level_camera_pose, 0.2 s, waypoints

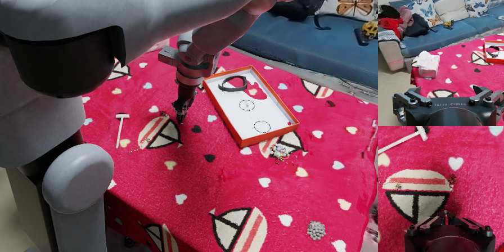R -30 765 733, -16 98 8, 45 0 89, 6. L -354 539 924, 67 58 47, 55 4 -83, 102. Camera 780, 0 73 68, 100 0 0
R492691433484598508545500589006 L412635481567558547555504417102

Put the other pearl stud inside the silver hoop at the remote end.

R497684434485599507542500591000
